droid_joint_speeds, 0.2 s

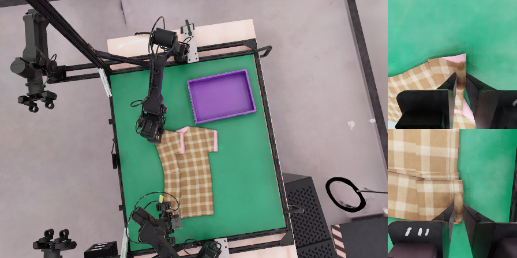R joints 49 97 53 -60 4 140, -155 -310 34, 22 -10 -97, -1 -100 10, 12. L joints -24 108 64 -31 -2 82, -149 109 35, -7 -26 -96, 26 93 -27, 12. Camera 5 -56 1214, 0 12 -99, 99 -15 -1

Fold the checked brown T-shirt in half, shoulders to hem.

[-0.03, -0.02, -0.08, 0.05, 0.01, -0.03, 1.00, 0.04, 0.01, -0.05, 0.06, 0.01, 0.04, 1.00]
